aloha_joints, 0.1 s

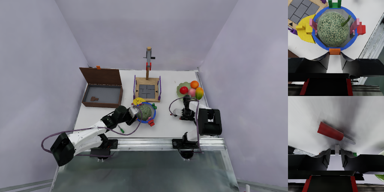R joints -4 89 40 -42 13 -86, 207 -392 16, -5 -24 -97, 99 -13 -1, 40. L joints -47 56 25 -6 10 9, 179 83 98, 41 -70 -59, -86 -50 0, 40. Camera -132 25 973, 50 -2 -87, -1 -100 2
[-0.817, 0.971, 0.433, -0.102, 0.182, 0.151, 0.43, -0.061, 1.552, 0.690, -0.729, 0.229, -1.496, 0.43]

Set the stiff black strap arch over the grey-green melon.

[-0.817, 0.971, 0.433, -0.102, 0.182, 0.151, 0.00, -0.062, 1.553, 0.690, -0.715, 0.234, -1.495, 0.43]
